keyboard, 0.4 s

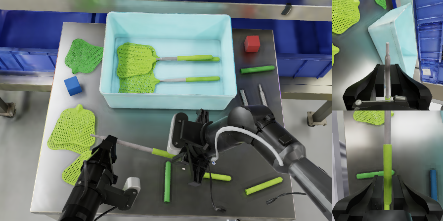R 51 745 228, -49 87 1, 15 8 99, 12. L -94 714 244, 21 44 88, 29 -88 37, 8. Camera 842, 3 91 41, 100 -3 0

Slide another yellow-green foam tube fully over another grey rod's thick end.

R> a16 r12 w5 i1 j2 x6 L> d19 f4 s9 k1 e3 l1 x8
